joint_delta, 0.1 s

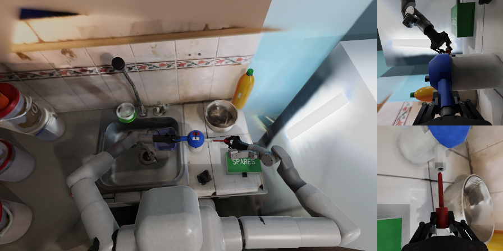R joints -59 85 35 -110 12 -14 20, 422 -269 253, 59 59 -54, 71 -6 70, 19. L joints -72 36 104 -64 48 -52 51, 445 -8 280, -9 -100 0, 0 0 -100, 24. Camera 42 -45 1238, 45 -2 -89, -8 -100 -2

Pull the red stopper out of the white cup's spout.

R503491506502497496506481 L500500500500500500500476
